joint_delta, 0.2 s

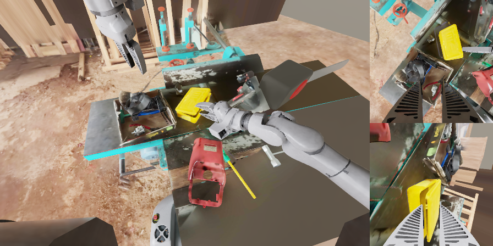R joints -63 -51 -19 -128 -60 6 29, 518 -47 83, 68 56 -48, 24 45 86, 36. L joints -99 30 145 -96 -127 65 -8, 520 185 307, 16 -7 -98, -63 -78 -5, 49. Base. Head 0 54. Camera 59 26 599, 59 0 -80, -2 -100 -2

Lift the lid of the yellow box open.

R511508489508494500502501 L500500500500500500500501 B500500500
